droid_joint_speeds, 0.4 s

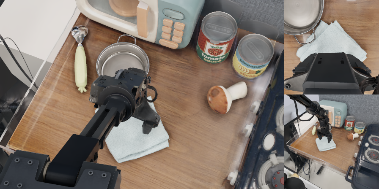R joints 13 21 23 6 46 6, 307 68 37, 1 0 -100, -1 -100 0, 51. Camera 61 -58 770, 37 16 -91, 39 -92 0

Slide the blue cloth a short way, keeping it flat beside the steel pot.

[0.04, 0.11, 0.06, 0.03, -0.19, 0.11, 0.00]
